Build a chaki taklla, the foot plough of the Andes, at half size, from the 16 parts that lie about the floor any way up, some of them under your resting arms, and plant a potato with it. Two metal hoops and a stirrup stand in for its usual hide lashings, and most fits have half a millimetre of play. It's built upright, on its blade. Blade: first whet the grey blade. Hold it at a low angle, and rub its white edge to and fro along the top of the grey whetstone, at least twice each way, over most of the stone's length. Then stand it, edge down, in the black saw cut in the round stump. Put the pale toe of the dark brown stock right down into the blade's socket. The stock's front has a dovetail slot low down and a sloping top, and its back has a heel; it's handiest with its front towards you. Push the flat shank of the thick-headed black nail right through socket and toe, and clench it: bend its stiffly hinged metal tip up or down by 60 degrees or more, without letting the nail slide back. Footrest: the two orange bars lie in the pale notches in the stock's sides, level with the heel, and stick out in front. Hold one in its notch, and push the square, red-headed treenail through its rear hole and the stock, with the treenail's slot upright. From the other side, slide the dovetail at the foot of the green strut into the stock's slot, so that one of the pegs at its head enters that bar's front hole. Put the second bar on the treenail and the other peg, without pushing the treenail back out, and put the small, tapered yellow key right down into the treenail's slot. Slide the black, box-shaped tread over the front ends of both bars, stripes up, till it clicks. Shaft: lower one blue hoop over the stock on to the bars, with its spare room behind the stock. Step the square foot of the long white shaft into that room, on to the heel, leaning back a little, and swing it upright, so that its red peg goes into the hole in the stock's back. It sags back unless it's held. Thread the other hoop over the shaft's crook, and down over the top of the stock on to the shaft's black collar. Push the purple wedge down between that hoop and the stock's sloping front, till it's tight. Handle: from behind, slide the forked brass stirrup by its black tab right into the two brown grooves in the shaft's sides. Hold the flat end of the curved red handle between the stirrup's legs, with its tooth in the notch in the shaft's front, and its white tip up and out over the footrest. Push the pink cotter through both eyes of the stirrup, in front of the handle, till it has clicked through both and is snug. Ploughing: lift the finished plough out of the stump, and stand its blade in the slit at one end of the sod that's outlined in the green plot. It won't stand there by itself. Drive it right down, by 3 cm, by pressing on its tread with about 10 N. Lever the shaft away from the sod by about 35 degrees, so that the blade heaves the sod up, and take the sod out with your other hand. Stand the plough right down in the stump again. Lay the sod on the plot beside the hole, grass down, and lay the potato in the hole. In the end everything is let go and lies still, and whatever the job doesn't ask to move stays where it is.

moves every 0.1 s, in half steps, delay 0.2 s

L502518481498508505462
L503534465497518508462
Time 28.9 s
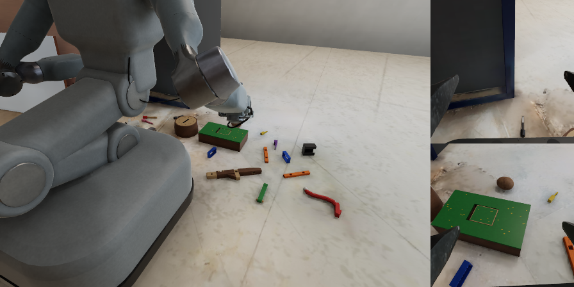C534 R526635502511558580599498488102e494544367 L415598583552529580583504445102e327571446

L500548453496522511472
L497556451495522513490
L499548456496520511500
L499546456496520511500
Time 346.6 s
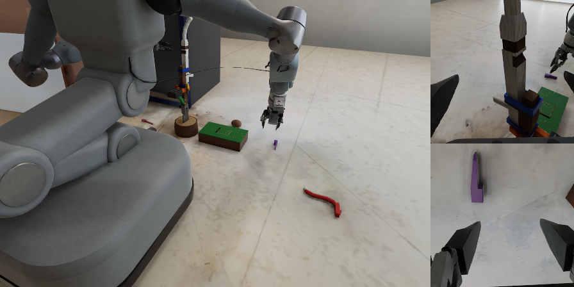C534 R571668529499595531401494515063e552536439 L450576570594529518518500402101e323579488

R521514497497506499500e500500520
R518510496497506499500e502496519
R517508499
R513508500499504498500
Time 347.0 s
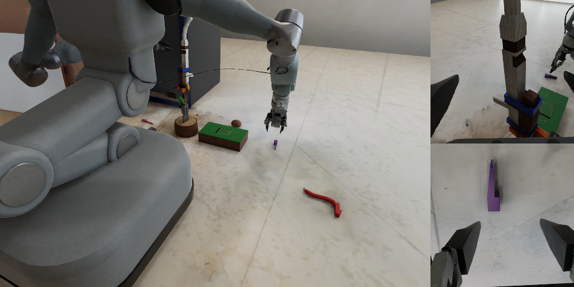C534 R576671527502596528402496520063e551538442 L450576570594529518518500402101e323579488

R512508501497504499500
R511508499
R511506499499504498500
R509504500
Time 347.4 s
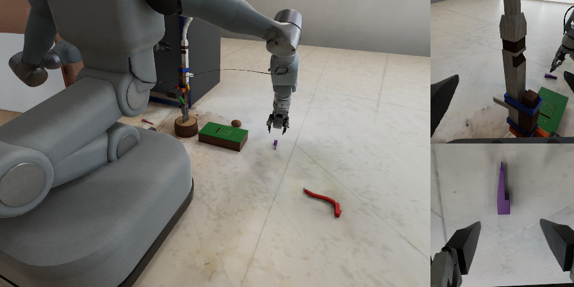C534 R578673526503596527403497523063e551538444 L450576570594529518518500402101e323579488

Re502494513
R498500505e503492512
hold
R500498504
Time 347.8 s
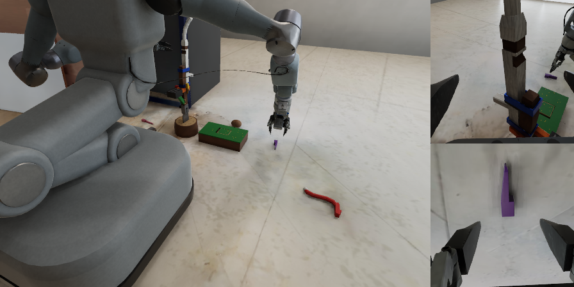C534 R580674526504596526403498525063e551538445 L450576570594529518518500402101e323579488

R500498504
R500498504
hold
hold
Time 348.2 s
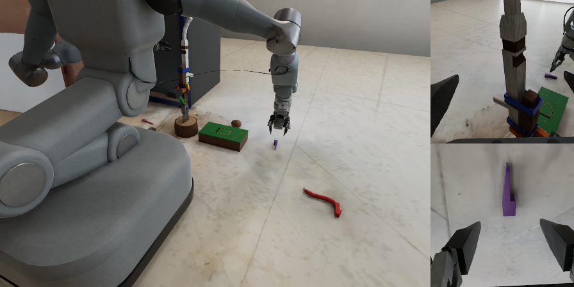C534 R580673526505596526403498525063e551538446 L450576570594529518518500402101e323579488

hold
R500524504500500504477
R500550509502500508477
R504562505501500506484
R514564498499500503500
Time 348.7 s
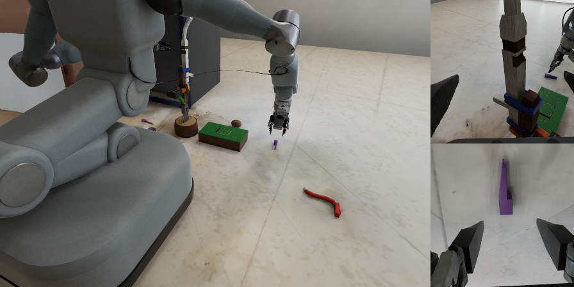C534 R579676528502596527403495524050e550540448 L450576570594529518518500402101e323579488

R514546498
R511530495
R508514494498502501460
R502506495498502501460
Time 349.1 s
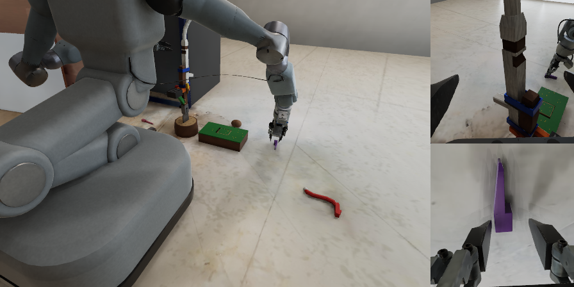C534 R579686530499596528403492524040e546547456 L450576570594529518518500402101e323579488

R502502495498500501472
R502502495500500500483
R502502495500500500483
R500502496497500499483
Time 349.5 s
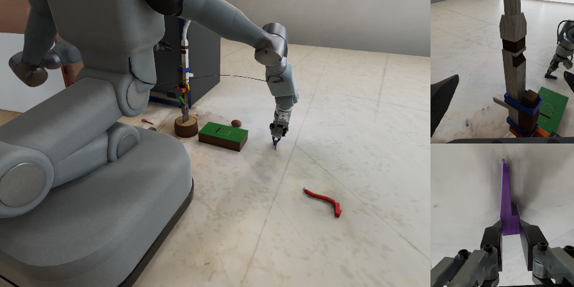C534 R580687530499596528403492524018e545548457 L450576570594529518518500402101e323579488

R500480496
R500458496
R502448499
R497450504
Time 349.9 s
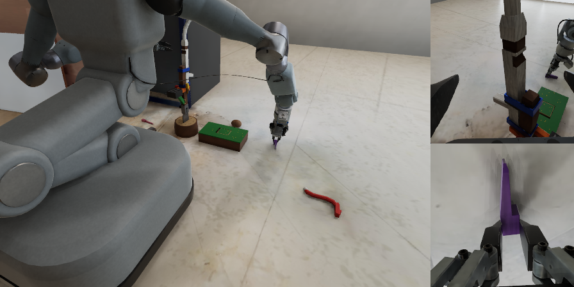C534 R580685529500596526403493524018e546547456 L450576570594529518518500402101e323579488

R494472505
R495490504
hold
hold
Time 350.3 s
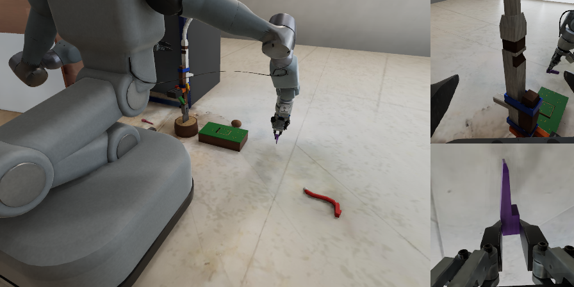C534 R580678530500596527403493524018e549541452 L450576570594529518518500402101e323579488

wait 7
R479480503509496505490
R456462505517490508490
R430444506525484510490
R408434512530480512490
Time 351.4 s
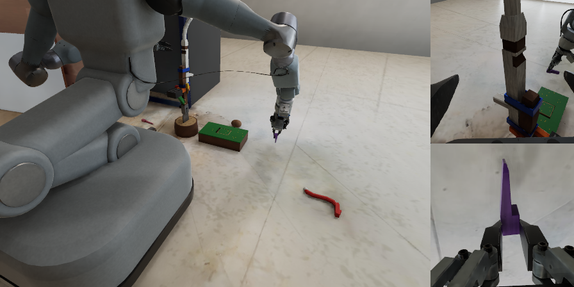C534 R577674529497595532403490521018e550538446 L450576570594529518518500402101e323579488

R401428511531480514490
R400428512531478514490
R401428511531478514490
R403428510531480514490
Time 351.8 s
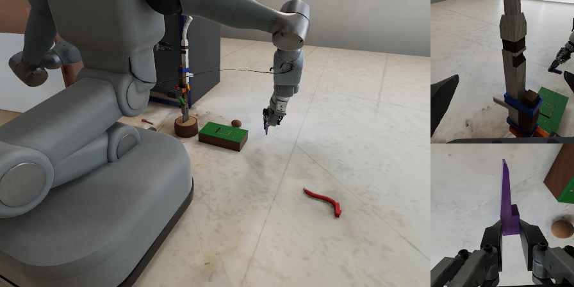C534 R562661531486586549402480507018e553531434 L450576570594529518518500402101e323579488

R407426509531480514490
R406426507531480514490
R409428508531480514490
R408428506530480512490
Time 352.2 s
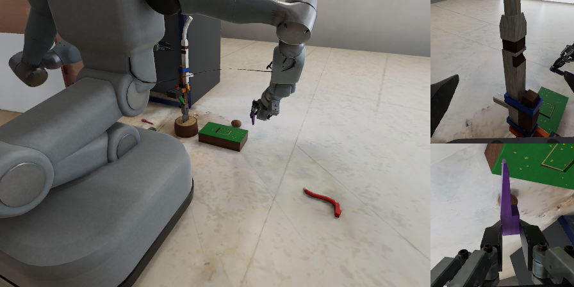C534 R542643534468568566406471485018e553524424 L450576570594529518518500402101e323579488

R410428507530480512490
R409426508531480514490
R410428507530480512490
R411428504530480512490
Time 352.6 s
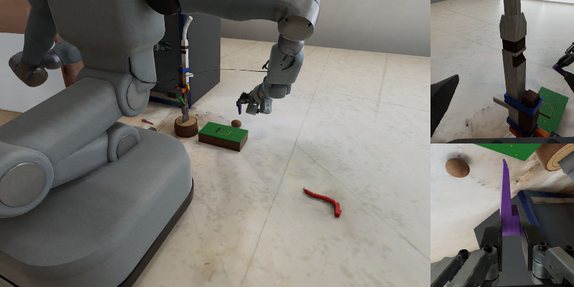C534 R526629535455551573411468467018e552522421 L450576570594529518518500402101e323579488

R410426507531480514490e494516492
R410428507530480512490e496522495
R409426508533480513490
R409426508533480513490
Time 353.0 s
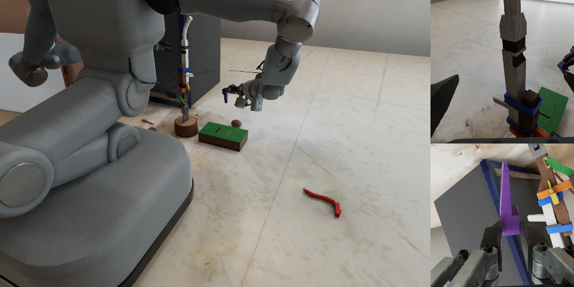C534 R508614536441530575420470448018e552523419 L450576570594529518518500402101e323579488

R410428507530480512490
R410426507531480514490
R410424505533480513490
R410426505531480514490e487552510
